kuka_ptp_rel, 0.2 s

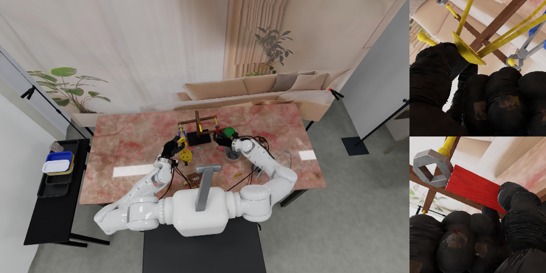R joints -53 -43 28 -75 -152 19 -31, 561 -148 165, 91 11 -41, 13 -99 1, 16, tips 17 -129 196, 10 -162 195, 8 -122 129, 21 -120 123, 32 -118 111. L joints 84 -39 -47 -121 2 17 33, 442 78 288, 36 -93 -5, 93 36 -2, 14, tips -2 126 186, -5 158 187, -1 122 125, 9 123 120, 18 125 101. Camera -197 -17 1426, 50 -3 -86, -9 -100 -2

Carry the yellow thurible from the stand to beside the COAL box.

R: GRIP(0.0)
L: PTP_REL {A1 -0.84, A2 -4.26, A3 3.26, A4 1.29, A5 3.48, A6 2.38, A7 1.01}
L: GRIP(0.0)
